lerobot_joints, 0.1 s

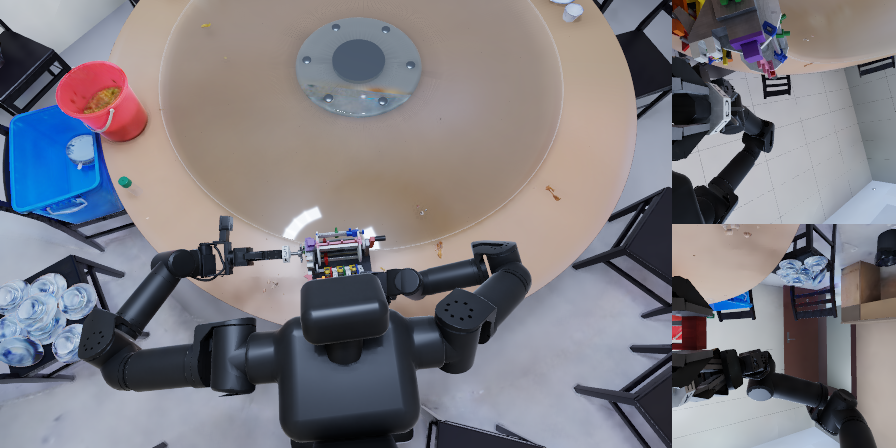R joints -53 -52 115 -126 54 9 -24, 183 70 199, 12 99 0, 1 0 100, 30. L joints 1 79 -21 -112 109 49 -49, 276 172 272, -1 -100 -2, -23 -1 97, 26. Camera 10 4 1258, 33 -1 -94, -9 -100 -2
{"right_j1.pos": -53.1, "right_j2.pos": -51.9, "right_j3.pos": 114.5, "right_j4.pos": -126.4, "right_j5.pos": 54.3, "right_j6.pos": 9.4, "right_j7.pos": -24.5, "right_grip.pos": 28, "left_j1.pos": 0.7, "left_j2.pos": 78.6, "left_j3.pos": -20.8, "left_j4.pos": -111.7, "left_j5.pos": 109.2, "left_j6.pos": 48.7, "left_j7.pos": -48.8, "left_grip.pos": 24}

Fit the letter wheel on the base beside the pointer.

{"right_j1.pos": -53.1, "right_j2.pos": -51.9, "right_j3.pos": 114.5, "right_j4.pos": -126.4, "right_j5.pos": 54.3, "right_j6.pos": 9.4, "right_j7.pos": -24.5, "right_grip.pos": 0, "left_j1.pos": -1.3, "left_j2.pos": 73.5, "left_j3.pos": -23.7, "left_j4.pos": -109.4, "left_j5.pos": 111.1, "left_j6.pos": 52.5, "left_j7.pos": -44.5, "left_grip.pos": 0}
